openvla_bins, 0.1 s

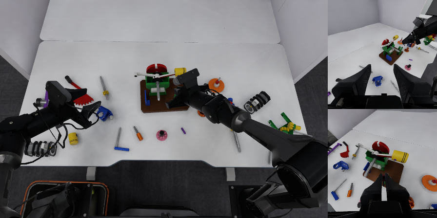R 50 -67 785, -44 -29 85, 86 -42 30, 7. L -231 -33 673, 58 -41 71, 74 62 -24, 59. Camera 849, 2 -39 -92

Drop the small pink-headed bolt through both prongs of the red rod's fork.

118 123 123 140 123 123 0 128 128 128 128 128 128 152
